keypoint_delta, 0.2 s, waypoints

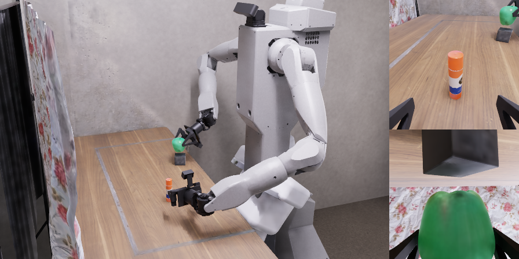R -77 799 1997, -73 44 -53, 57 -4 -82, 73. L -64 821 1518, -50 17 85, 86 0 50, 88. Camera 918, 0 34 94, 100 0 0

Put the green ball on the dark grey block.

R500508499504500494499499504 L500500500503500502496500498
